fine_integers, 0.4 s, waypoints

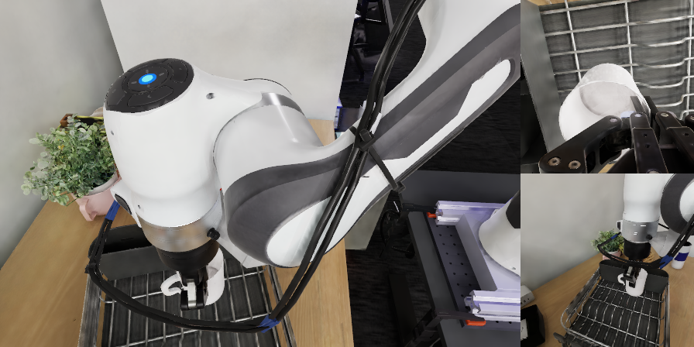R 631 215 182, 1 0 -100, -17 99 0, 6. Camera 528 437 662, 4 -69 -72, -100 -6 0
63098,21527,18207,-2714,31230,61,644

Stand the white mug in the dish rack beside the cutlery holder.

64176,21556,11128,-2735,31296,54,0
